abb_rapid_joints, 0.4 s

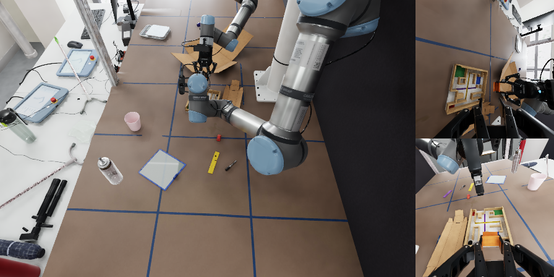R joints 29 -49 77 -33 115 10, 433 66 110, 5 65 -76, 98 -18 -9, 40. L joints -44 -109 -90 -163 -134 -90, 434 191 166, -1 -71 -70, 0 -71 71, 42. Camera 372 1111 1020, 2 -57 -82, -100 -3 -1
T_ROB_R: MoveAbsJ [29.2,-48.6,76.6,-33.2,115.1,9.6], vmax, fine, tool0;
T_ROB_R: g_MoveTo 39.8;
T_ROB_L: MoveAbsJ [-44.0,-108.7,-89.7,-162.6,-133.5,-89.8], vmax, fine, tool0;
T_ROB_L: g_MoveTo 42.4;

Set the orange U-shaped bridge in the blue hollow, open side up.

T_ROB_R: MoveAbsJ [29.1,-39.0,67.0,-28.1,117.9,0.6], vmax, fine, tool0;
T_ROB_R: g_MoveTo 0.1;
T_ROB_L: g_MoveTo 42.0;
